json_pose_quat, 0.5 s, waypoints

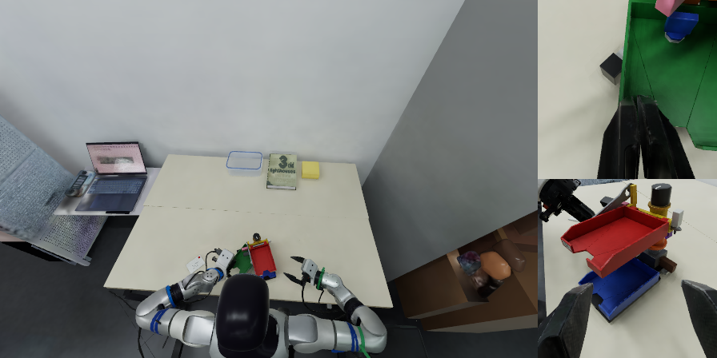R 221 -119 127, 41 87 -26, 90 -43 0, 60. L 255 111 66, 63 -38 -67, -52 -86 -1, 0. Camera -48 -63 1021, 62 3 -79, 2 -100 -2
{"right": {"position": [0.221, -0.119, 0.127], "rotation": [0.325, -0.671, -0.425, -0.514], "gripper": 0.060}, "left": {"position": [0.255, 0.111, 0.066], "rotation": [0.106, 0.881, -0.246, 0.390], "gripper": 0.000}}

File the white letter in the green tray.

{"left": {"position": [0.291, 0.131, 0.067], "rotation": [0.093, 0.896, -0.187, 0.391]}}
